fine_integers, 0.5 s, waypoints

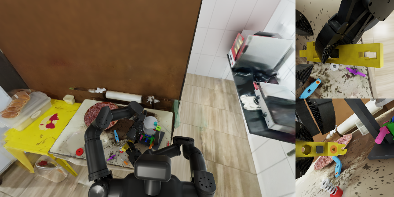R 356 183 156, 77 53 -34, -58 40 -71, 26. L 393 155 165, -15 28 -95, 38 90 20, 55. Camera -121 26 1207, 68 1 -73, 4 -100 2
35644,18255,15624,-12786,14348,-1669,2645,39340,15496,16548,-5407,-28640,-3639,5494

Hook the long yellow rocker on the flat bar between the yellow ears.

35581,18240,15565,-12774,14405,-1637,5,47180,15396,31636,-2080,-31273,3486,5618
